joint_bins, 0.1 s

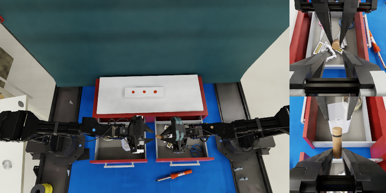R joints 0 -15 40 0 12 0, 0 -51 202, 1 80 -60, 100 0 1, 12. L joints 0 -9 28 0 13 0, 0 -2 238, 2 -84 -54, -100 -1 -1, 25. Camera -158 30 1012, 41 0 -91, -2 -100 0

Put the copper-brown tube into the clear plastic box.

129 128 128 122 127 134 28 128 128 128 123 128 133 97
